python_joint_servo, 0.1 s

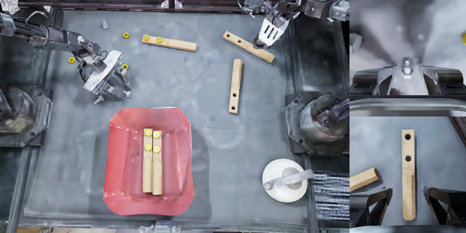R joints -62 -6 41 12 42 -38, 264 -289 75, 12 22 -97, 86 -52 -1, 48. L joints 36 8 48 -60 34 -63, 96 144 15, -27 -46 -84, 86 -51 1, 34. Camera -246 -27 831, 30 1 -95, 3 -100 0
right.servo_j([-1.082, -0.108, 0.716, 0.205, 0.739, -0.660])
right.gripper.move(0.048)
left.servo_j([0.620, 0.147, 0.839, -1.053, 0.586, -1.099])
left.gripper.move(0.034)

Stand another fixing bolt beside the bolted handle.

left.servo_j([0.619, 0.147, 0.839, -1.051, 0.586, -1.099])
left.gripper.move(0.030)
